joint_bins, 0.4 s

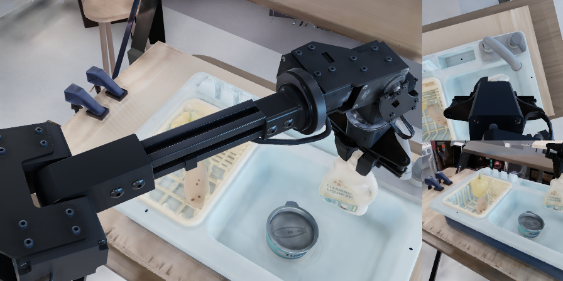R joints -28 13 -15 6 74 -16, 369 -177 180, 27 -6 -96, -24 -97 -1, 14. Camera 35 -209 575, 52 35 -78, 56 -83 0

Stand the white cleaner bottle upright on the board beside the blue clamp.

145 109 146 122 130 144 0
